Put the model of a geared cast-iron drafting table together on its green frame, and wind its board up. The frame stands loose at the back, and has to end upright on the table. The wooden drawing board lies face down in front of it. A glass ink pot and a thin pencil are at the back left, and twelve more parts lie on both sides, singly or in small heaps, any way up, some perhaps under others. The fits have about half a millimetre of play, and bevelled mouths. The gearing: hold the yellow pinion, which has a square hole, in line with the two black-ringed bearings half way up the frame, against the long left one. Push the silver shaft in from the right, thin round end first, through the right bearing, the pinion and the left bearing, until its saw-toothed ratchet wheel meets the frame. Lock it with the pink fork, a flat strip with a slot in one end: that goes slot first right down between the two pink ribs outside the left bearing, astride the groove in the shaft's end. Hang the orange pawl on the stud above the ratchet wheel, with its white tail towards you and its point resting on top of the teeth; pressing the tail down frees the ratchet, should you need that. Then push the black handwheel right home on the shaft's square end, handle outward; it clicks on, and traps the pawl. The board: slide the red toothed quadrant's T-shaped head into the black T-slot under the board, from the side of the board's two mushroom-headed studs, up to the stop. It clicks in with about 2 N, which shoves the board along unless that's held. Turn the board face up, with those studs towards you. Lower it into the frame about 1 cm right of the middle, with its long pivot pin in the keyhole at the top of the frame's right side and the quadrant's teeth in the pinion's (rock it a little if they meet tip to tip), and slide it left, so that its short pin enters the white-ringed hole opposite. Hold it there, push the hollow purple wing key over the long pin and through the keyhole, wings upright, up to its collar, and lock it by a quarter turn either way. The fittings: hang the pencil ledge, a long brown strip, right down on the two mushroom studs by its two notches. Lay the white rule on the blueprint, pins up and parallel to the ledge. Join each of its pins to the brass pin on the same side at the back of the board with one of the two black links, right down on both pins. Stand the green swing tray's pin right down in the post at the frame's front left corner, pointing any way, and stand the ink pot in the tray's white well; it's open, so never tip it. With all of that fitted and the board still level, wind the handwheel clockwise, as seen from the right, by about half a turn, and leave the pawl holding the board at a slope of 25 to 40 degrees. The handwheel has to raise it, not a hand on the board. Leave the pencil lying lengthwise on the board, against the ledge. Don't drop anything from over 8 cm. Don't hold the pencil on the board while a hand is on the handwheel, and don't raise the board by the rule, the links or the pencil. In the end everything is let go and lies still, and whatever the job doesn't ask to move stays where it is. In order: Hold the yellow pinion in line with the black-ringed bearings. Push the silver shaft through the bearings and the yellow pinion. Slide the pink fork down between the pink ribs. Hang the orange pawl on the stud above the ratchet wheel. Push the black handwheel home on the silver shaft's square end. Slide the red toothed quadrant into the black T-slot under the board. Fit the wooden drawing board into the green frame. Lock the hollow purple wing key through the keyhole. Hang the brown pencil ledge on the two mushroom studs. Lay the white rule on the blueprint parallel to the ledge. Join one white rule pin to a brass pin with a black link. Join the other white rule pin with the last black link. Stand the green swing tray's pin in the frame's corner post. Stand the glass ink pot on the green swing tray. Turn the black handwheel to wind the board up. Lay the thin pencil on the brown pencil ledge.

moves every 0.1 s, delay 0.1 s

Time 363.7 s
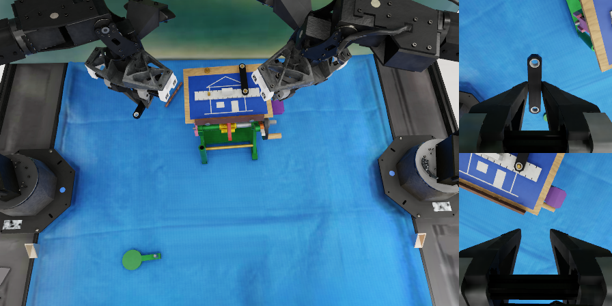C569 R525625327479596516585509551031 L460639334504600497594495467014

R516504484506488503500 L532490519500485501490
R516505484506488503500 L535496519501485501490
R517507484506487503500 L538499519501484501490
R511506490504491502500 L525499512501490501490
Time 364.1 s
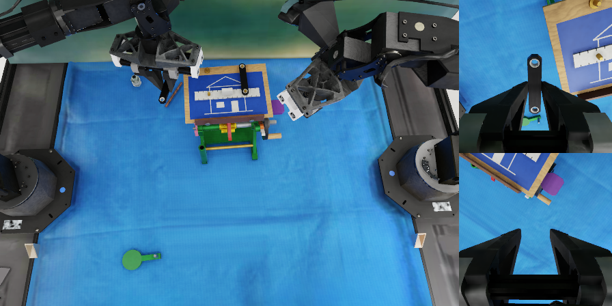C569 R532625322472594519576510564031 L472638341503600498599497485014

R511508490505491501500 L525502510501491501490
R514511489506489501500 L530504512501488501490
R515511486506487502500 L534507512501487501490
R519513485507485503500 L531506509502488501490
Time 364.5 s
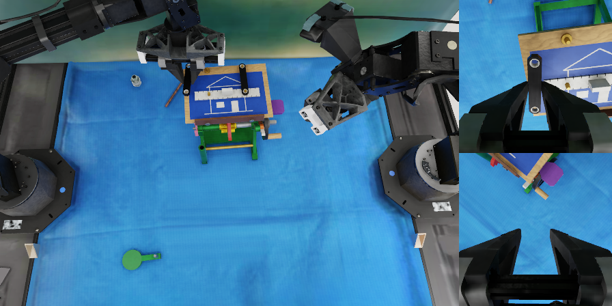C569 R538626318465591521568509573031 L482640346500600498600500499014

R523516485508483504500 L527506507502490500490
R524519485508482504500 L517502504501494500490
R521520486508483504500 L508497501
R514517490506487502500 L502495499
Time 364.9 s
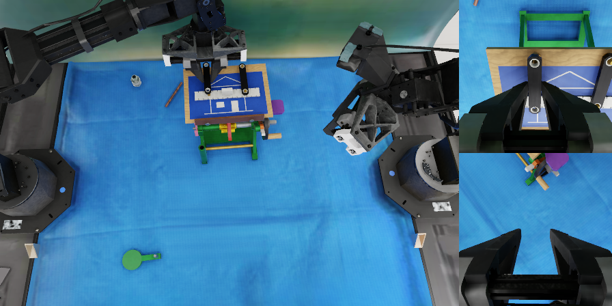C569 R548630314455587521551506586031 L488643348499600499600501508014

R510516492505489501500 L501495499
R508516494505490501500 L501494499
R508516494504491500500 L501494499
R506514494504492500500 L501495499
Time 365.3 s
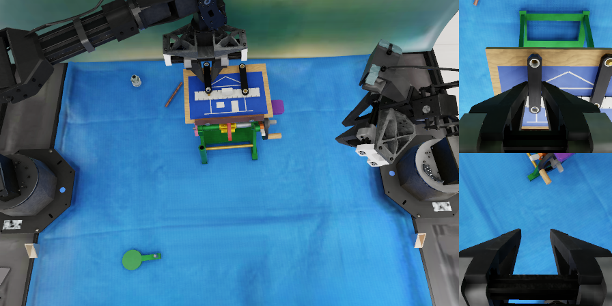C569 R552633312448583520541504591031 L488643348499600499600501508014

R504513495503494499500 L501496499
R503512496503494499500 L500497500
R502512496503495499500 L500498499
R502512496503495499500 L500498499
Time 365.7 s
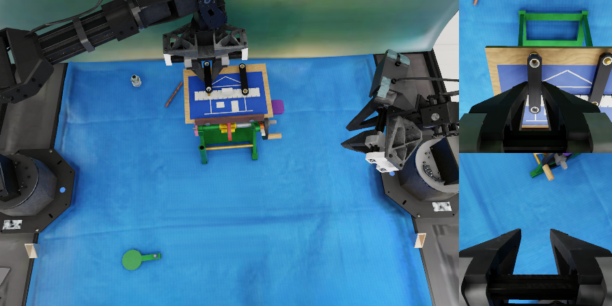C569 R555636311445582519535502594031 L488642348499600499600501508014

R502512496502495499500 L500498499
R500509497501497499500
R498507498 L499498501
R497507498
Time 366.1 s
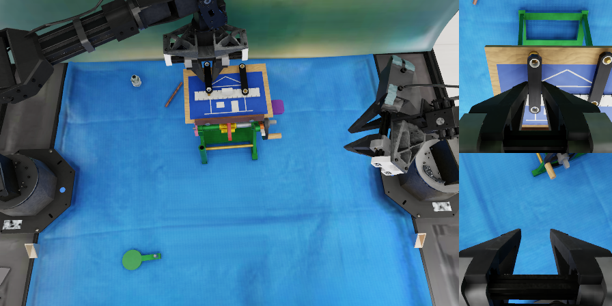C569 R556637311444581518532501595031 L488642348499600499600501508014

R497507498
R497507498501499497500
R498505499
R498504499
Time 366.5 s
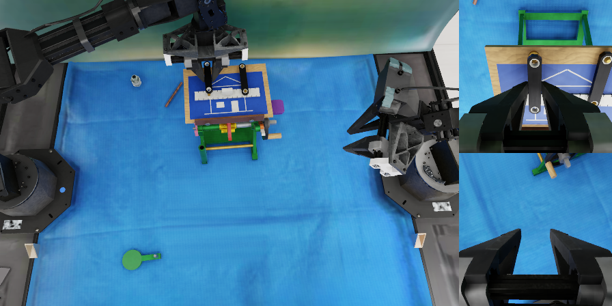C569 R555638310445581518531500595031 L488642348499600499600501508014

hold
hold
hold
hold
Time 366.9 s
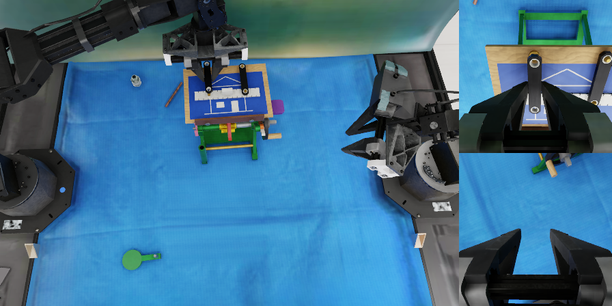C569 R555639310445582518531499595031 L488642348499600500600501508014

hold
L500501499
L499500498
hold
L499502498
L499503498
L499504498
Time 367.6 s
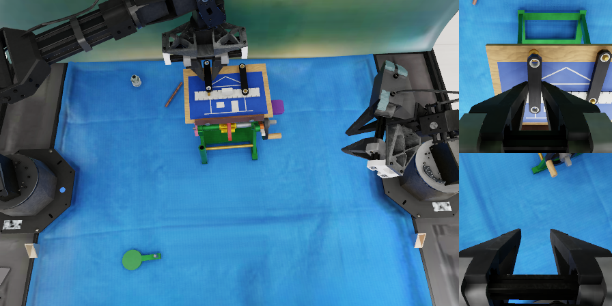C569 R555639310445582518531499595031 L488641348500600500600500508014

L499506498499500502490
L500507498
L500507498
L500508499499500503490
L500510498499500503490
L500511499499500503490
L501511499
L501512499499500503490
L501512499499500503490
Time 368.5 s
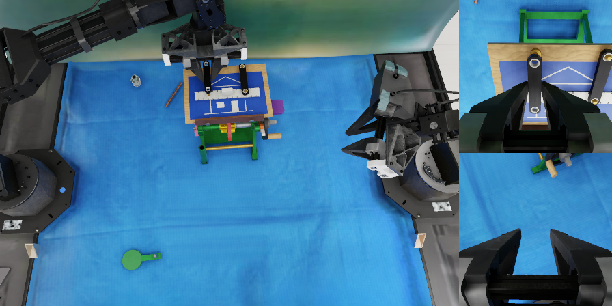C569 R555639310445582518531499595031 L488642348499600499600501508014

L500511500499500503490
L500510500
L500510500
L500507500
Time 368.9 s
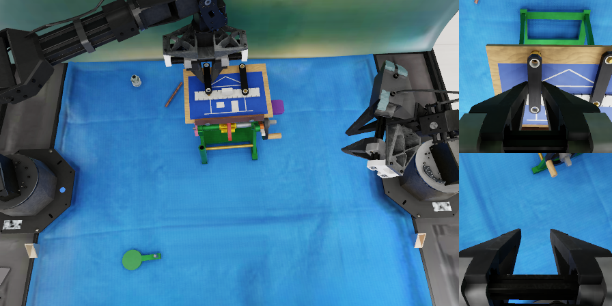C569 R555639310445582518531499595031 L488643348498600499600502508014

L500504500
L500502500
hold
hold
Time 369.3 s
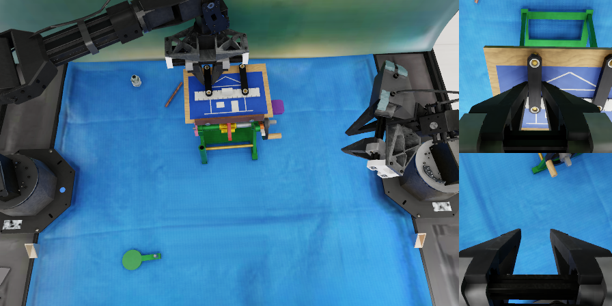C569 R555639310445582518531499595031 L488644347497600498600503508014

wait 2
L500500500
L500500500501500498490
L499501500
L499501500
L499500500
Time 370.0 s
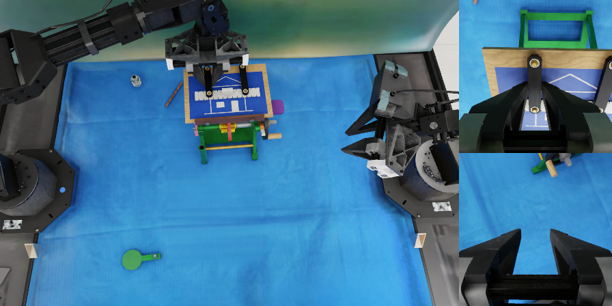C569 R555639310445582518531499595031 L488645348497600499600503508014

L499501500501500498490
L498502500
hold
hold
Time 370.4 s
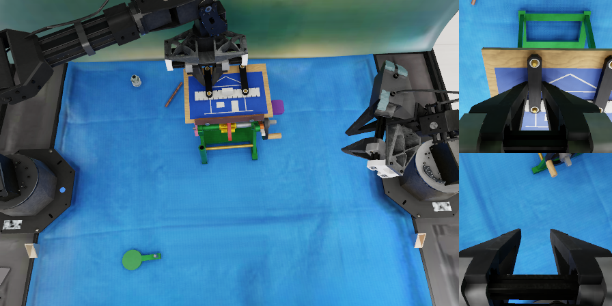C569 R555639310445582518531499595031 L488645348499600500600501508014

hold
hold
hold
hold
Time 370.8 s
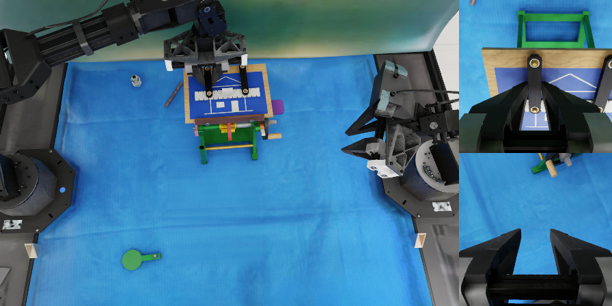C569 R555639310445582518531499595031 L488645348500600500600500508014

hold
hold
L499501500500500500520
L500501500500500500520
L501500500500500500515
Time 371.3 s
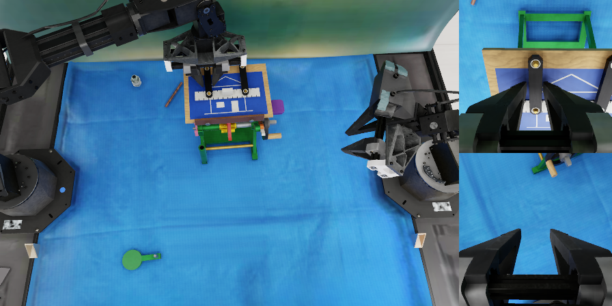C569 R555639310445582518531499595031 L488646347499600500600501508030

L501498501
L501498501
L502498500
L502498500
L502498501
hold
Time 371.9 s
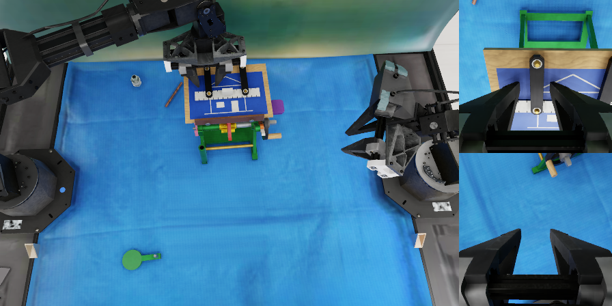C569 R555639310445582518531499595031 L488646347499600500600501508032

hold
hold
hold
L500490500
L500480500
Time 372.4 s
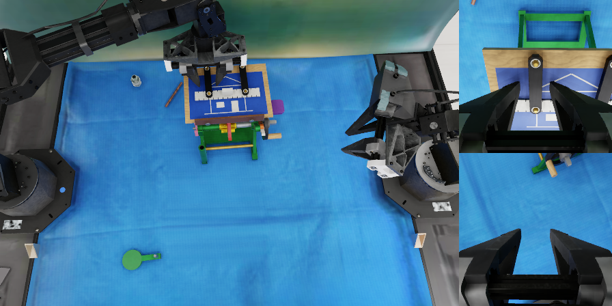C569 R555639310445582518531499595031 L488645347500600500600500508032

L497470489500503498507
L493466478499506496507
L489474466499508494517
L485486459498510494514
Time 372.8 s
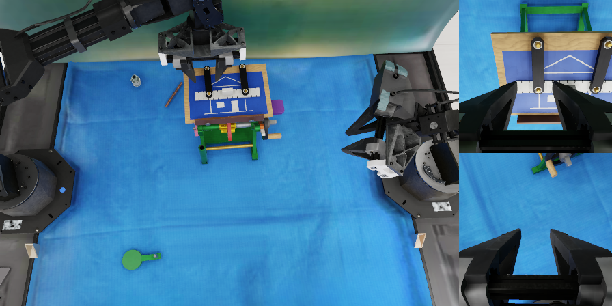C569 R555639310445582518531499595031 L487636342502600500600498504044

L482497457498511494507
L487499470498508496500
L488504471499507497511
L486510468498508497511
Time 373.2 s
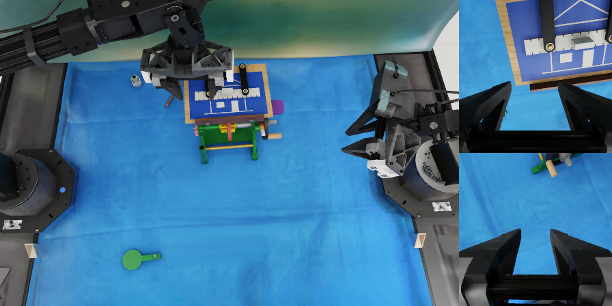C569 R555639310445582518531499595031 L483636331507600498600493495056

L485512461498510496506
L490508470499508497500
L491511471499508499500
L491516469499508500500
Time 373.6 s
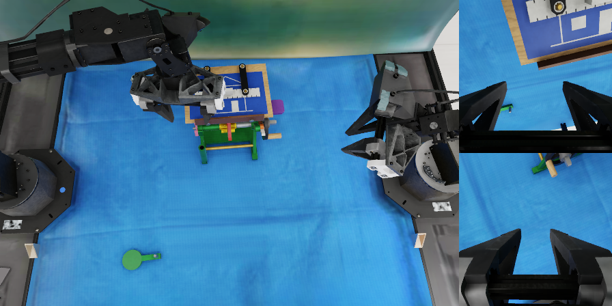C569 R555639310445582518531499595031 L480639320510599496598489486062

L490520464500510500500
L493515471500508500500
L493515473500508501500
L492519471500508502500
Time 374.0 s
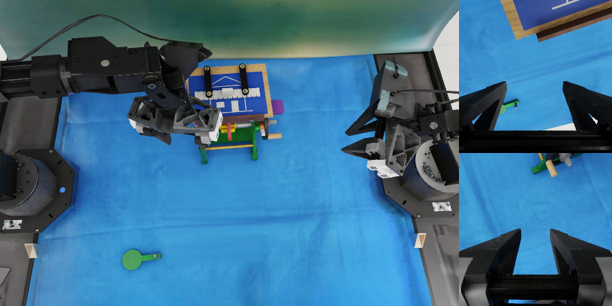C569 R555639310445582518531499595031 L479644311510599495597489477062

L491523466501510502500
L493516473501508501500
L491516474501508501500
L488518473501508501500
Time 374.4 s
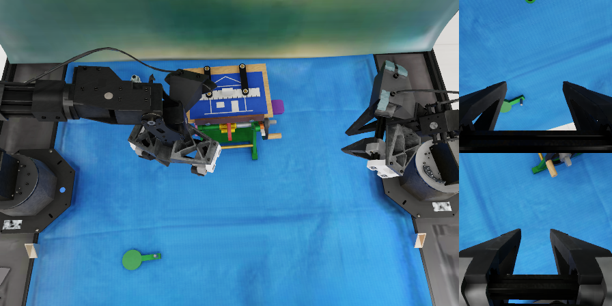C569 R555639310445582518531499595031 L477651301507600495594491467062

L486523467501510502500
L488517474501508501500
L486517476501507501500
L484519475501508501500
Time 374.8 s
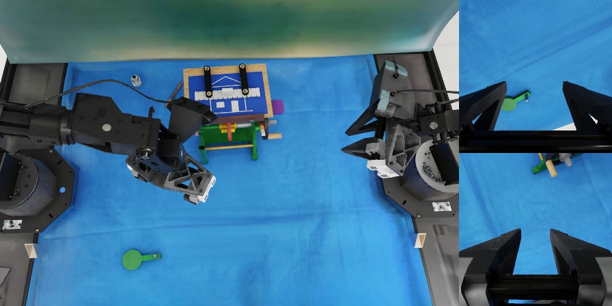C569 R555639310445582518531499595031 L474657291506600496590493457062

L481523470501510502500
L485516476501508502500
L482517479501508502500
L479520478501508502500
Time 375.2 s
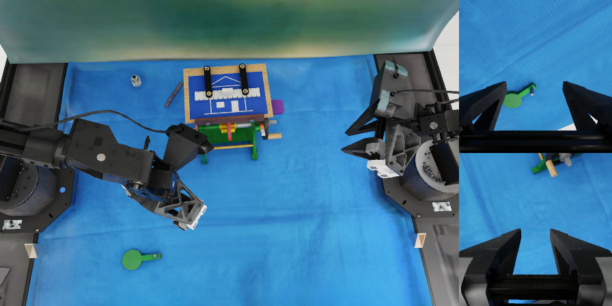C569 R555639310445582518531499595031 L470663282504600496585495448062

L475523473502510502500
L480517479501508501500
L478517481501508501500
L475519482501509501500
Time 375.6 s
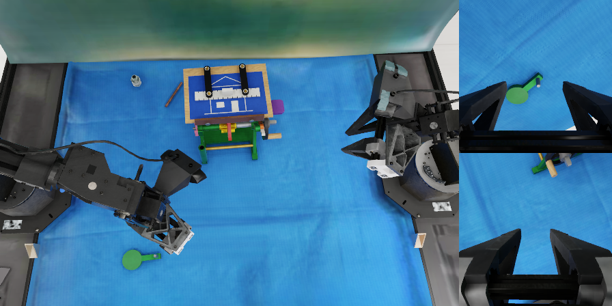C569 R555639310445582518531499595031 L464669274503600497579496439062

L470523477502511502500
L477517483502508502500
L477515486501508501500
L476516490501507501500
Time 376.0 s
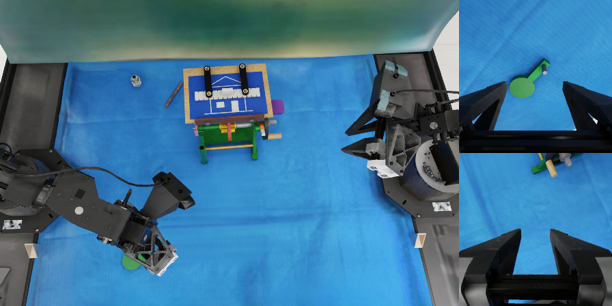C569 R555639310445582518531499595031 L457674267502600499572498431062

L475516489501508501500
L477514489502507502500
L481513492502506502500
L487509496501503501500
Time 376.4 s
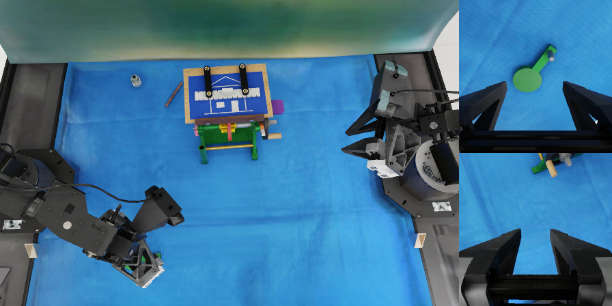C569 R555639310445582518531499595031 L451678263502600500566499425062

L488508499501502501500
L488508499501502501500
L487508499501503502500
L487508498501503502500
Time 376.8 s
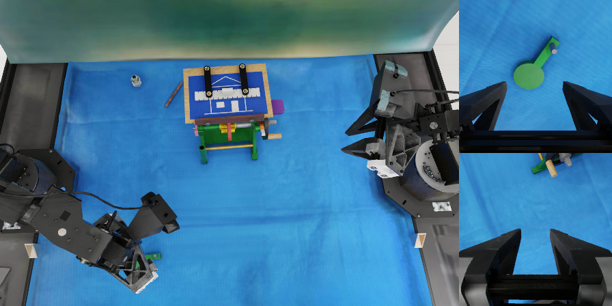C569 R555639310445582518531499595031 L449680262501600500564499423062

L487508499501503502500
L487508498501503501500
L488507500501503501500
L491505500
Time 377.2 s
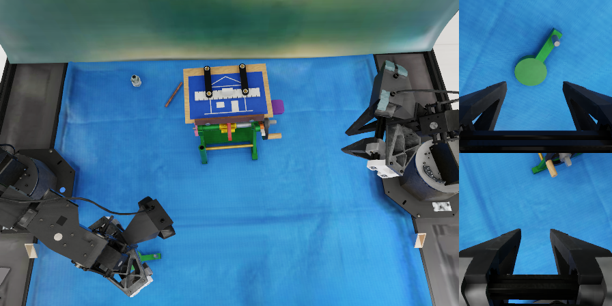C569 R555639310445582518531499595031 L447681260501600500561499421062

L494504502
L494503502
L495503502
L494503502
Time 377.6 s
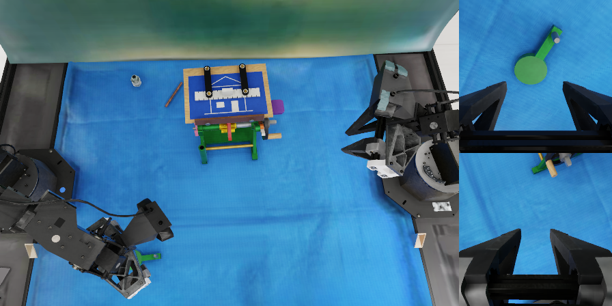C569 R555639310445582518531499595031 L446681260501600500561500421062

L495503502
L497502501
hold
hold
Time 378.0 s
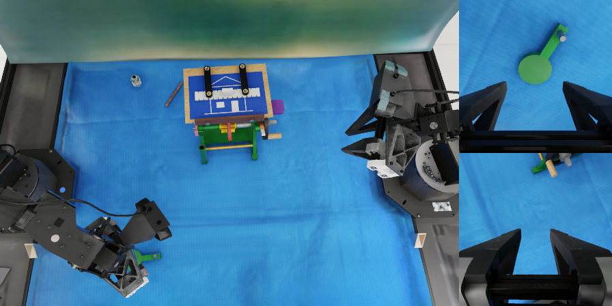C569 R555639310445582518531499595031 L445682261500600501561500421062

hold
L500509500
L500516500
L499515500
L499515500
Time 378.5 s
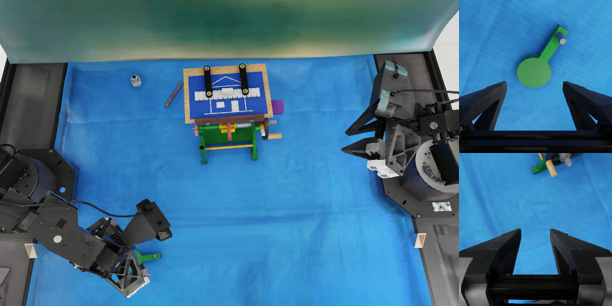C569 R555639310445582518531499595031 L445685261501600500561500421062

L499515500
L499515500
L498512501
L499511501
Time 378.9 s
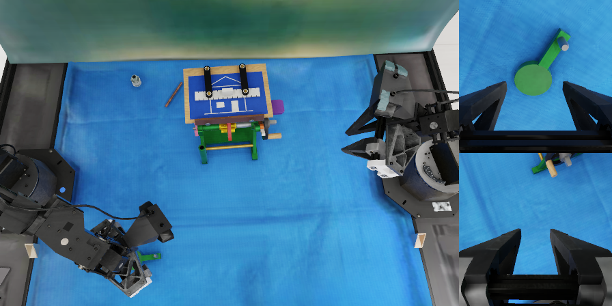C569 R555639310445582518531499595031 L446689260501600500561499421062

L498511501
L498511501
L498511501
L499509501
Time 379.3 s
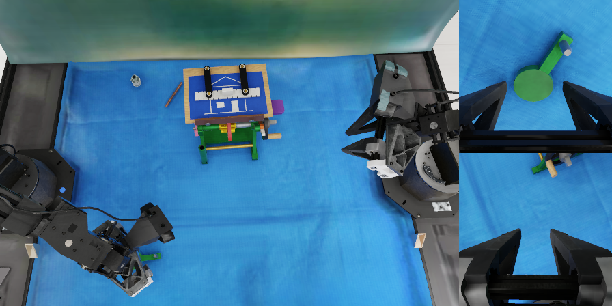C569 R555639310445582518531499595031 L446692261501600500561499420062

L499506501
L499504501
L499503501
L498503501
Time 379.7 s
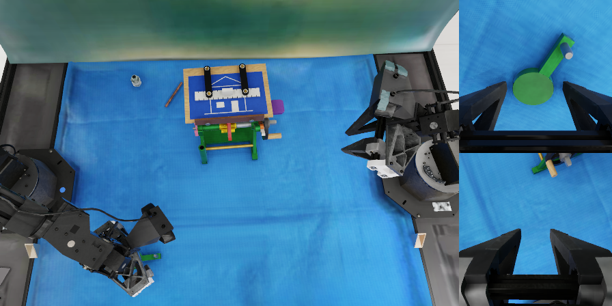C569 R555639310445582518531499595031 L446693261501600501561500420062

L499502501
hold
hold
hold
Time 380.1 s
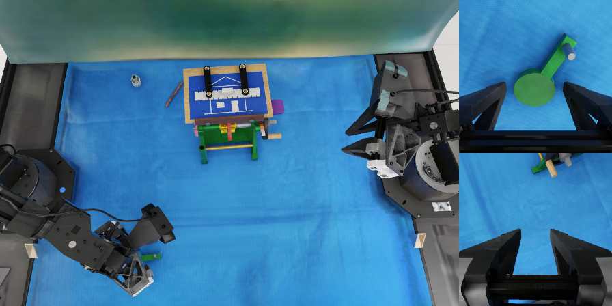C569 R555639310445582518531499595031 L445693261501600501561500421062

hold
L500500500500499501470
L499500500500500501470
L500500500500500500482
L501500500500500500489
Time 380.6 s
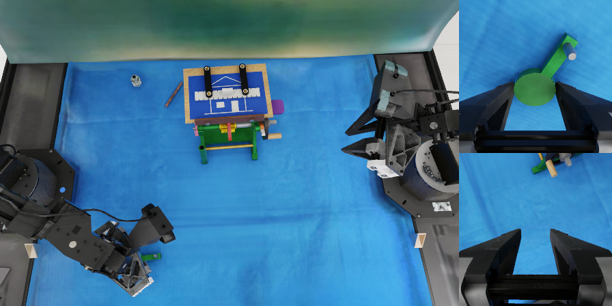C569 R555639310445582518531499595031 L445693261500600501561500421044

L500500500500500500489
L500500500500500500489
L501492500
L501484500
L501474499
L504467497
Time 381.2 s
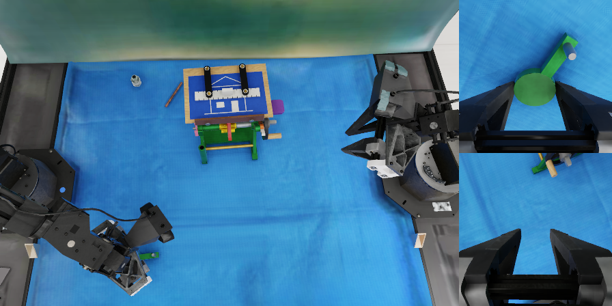C569 R555639310445582518531499595031 L444690261498600502561503421043

L505469497
L505472497
L505482497
L505489497
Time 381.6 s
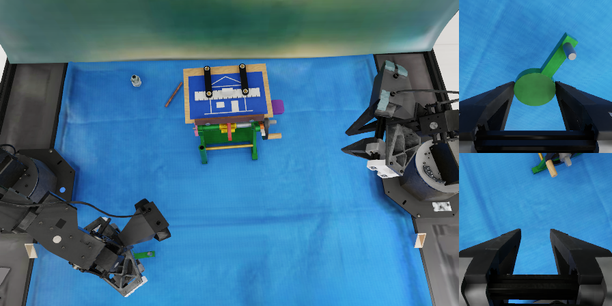C569 R555639310445582518531499595031 L444682261498600502561503421043

L505493497
L506493497499500497490
L505494497
L504495498
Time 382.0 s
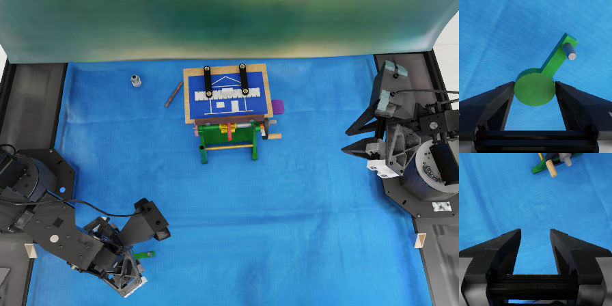C569 R555639310445582518531499595031 L444681261499600501561502420043

L502497498
hold
hold
hold
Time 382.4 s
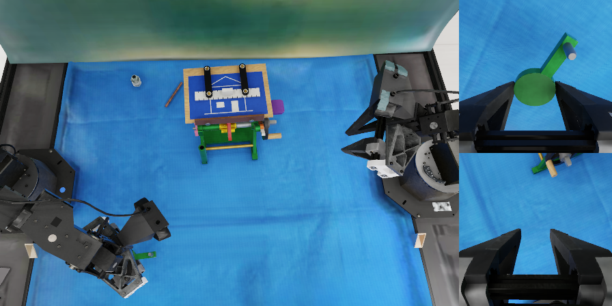C569 R555639310445582518531499595031 L445681261500600501561501421043

hold
L507501502498499497490
L515502503497498493490
L525501507495496488490
L531501512494494484490
